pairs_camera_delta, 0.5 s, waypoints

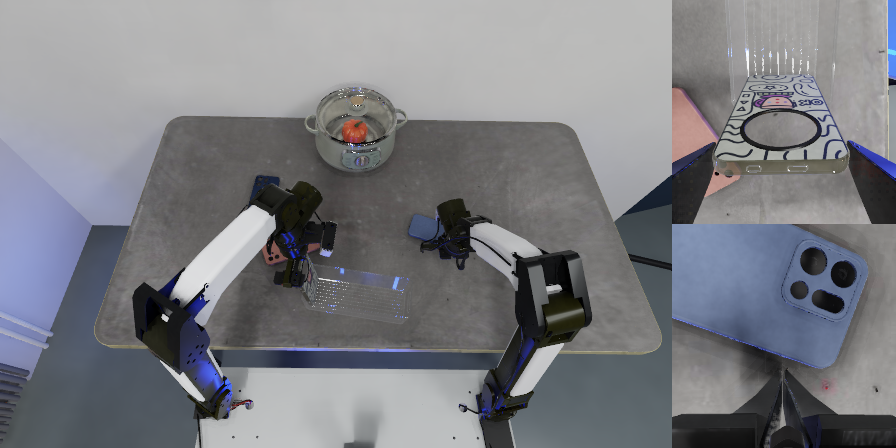R 306 78 1020, 13 27 95, 99 -4 -12, 0. L -81 91 837, 8 53 84, -15 84 -52, 80. Camera 925, 1 -52 -86

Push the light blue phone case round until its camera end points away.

R: position x=+2 y=-22 z=-19 rotation rx=+1.1 ry=-1.6 rz=-0.4 | L: position x=+0 y=+2 z=+3 rotation rx=+0.0 ry=+1.0 rz=+0.0 grip=-41
